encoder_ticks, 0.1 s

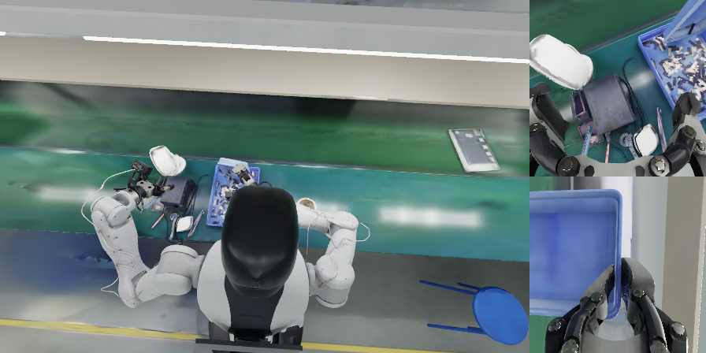R joints -32 -64 5 -111 -133 -3 43, 442 120 271, 76 65 4, -7 2 100, 6. L joints 103 -53 -144 -121 10 -32 -79, 355 438 289, 75 -33 -58, -41 -91 0, 120. Camera 16 -23 1234, 37 2 -93, 7 -100 1
1682,1318,2110,789,536,2018,2542,6,3219,1449,410,670,2164,1685,1147,120

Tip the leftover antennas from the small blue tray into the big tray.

1667,1352,2036,796,381,2100,2515,0,3219,1449,410,670,2164,1685,1147,120
